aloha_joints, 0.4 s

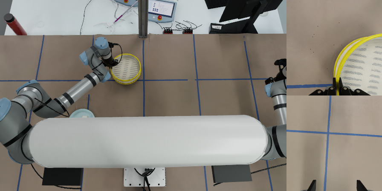R joints 90 -95 96 -90 131 -1, 453 -841 210, -1 -4 -100, 2 -100 4, 88. L joints -51 -137 -65 -105 -126 -51, 664 232 96, 0 -6 -100, -1 -100 6, 8. Camera -154 17 1636, 36 -1 -93, -2 -100 0
[-0.895, -2.394, -1.131, -1.838, -2.200, -0.893, 0.10, 1.575, -1.662, 1.674, -1.578, 2.289, -0.012, 1.00]

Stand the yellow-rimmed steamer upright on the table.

[-0.903, -2.390, -1.142, -1.831, -2.204, -0.889, 0.00, 1.575, -1.662, 1.674, -1.578, 2.289, -0.012, 1.00]
